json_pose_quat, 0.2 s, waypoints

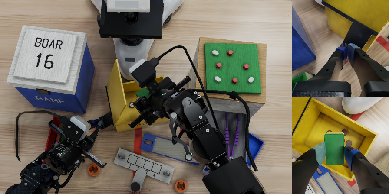R 336 -14 105, 39 38 -84, 69 -73 0, 28. L 284 97 51, 74 -52 -42, -58 -82 0, 0. Camera 58 -25 903, 33 1 -94, 4 -100 0
{"right": {"position": [0.336, -0.014, 0.105], "rotation": [0.107, -0.891, -0.353, -0.264], "gripper": 0.028}, "left": {"position": [0.284, 0.097, 0.051], "rotation": [0.163, 0.802, -0.256, 0.514], "gripper": 0.000}}

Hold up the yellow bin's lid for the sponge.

{"right": {"position": [0.343, -0.010, 0.103], "rotation": [0.107, -0.886, -0.361, -0.270], "gripper": 0.000}, "left": {"rotation": [0.167, 0.801, -0.259, 0.514]}}
